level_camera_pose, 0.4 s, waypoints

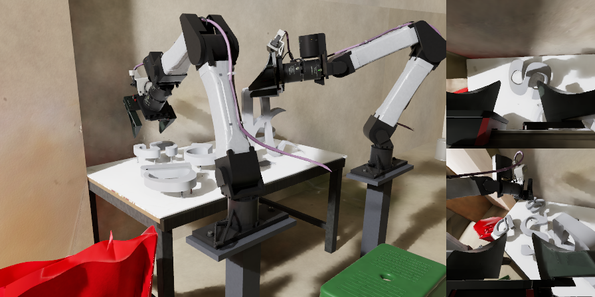R 88 140 1169, -99 14 9, 14 42 89, 59. L -233 273 1214, -45 67 59, 78 -2 63, 87. Camera 378, 0 26 96, 100 0 0
R522535542401514509514542589059 L442568554455567559578498563087

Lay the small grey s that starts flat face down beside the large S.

R517536540400506506508543590058 L442583553459575551577500563087
